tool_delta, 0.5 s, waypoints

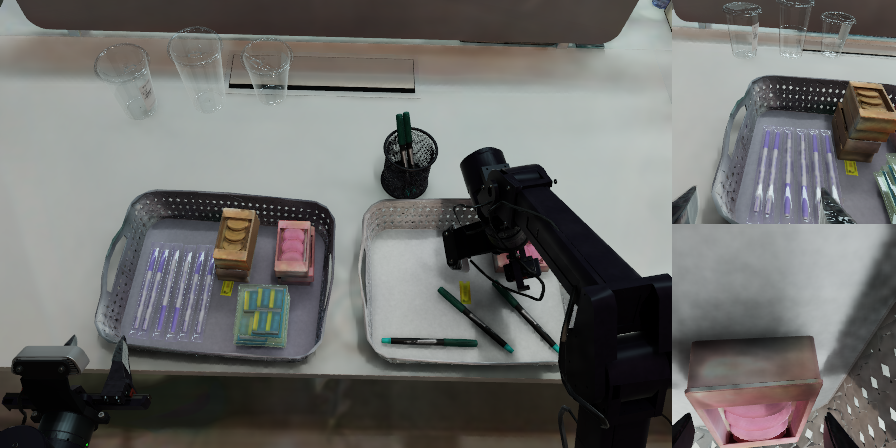R 302 832 420, 40 91 13, -9 -10 99, 61. L -292 710 222, 3 25 97, 100 -6 -2, 61. Camera 870, 1 87 49, 100 -1 0

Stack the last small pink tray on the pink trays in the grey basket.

R505500511500500500495 L500500500500500500501
